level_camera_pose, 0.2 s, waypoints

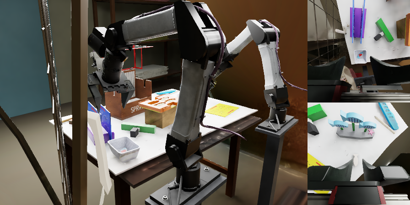R 270 370 1367, -73 68 6, 1 -8 100, 33. L -143 264 789, -27 87 42, 85 0 53, 85. Camera 427, 0 31 95, 100 1 0
R568592592427568506501492600033 L464566447473587542585500553085

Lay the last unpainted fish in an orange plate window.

R569597592427569504501496600033 L464566447473587542585500553084
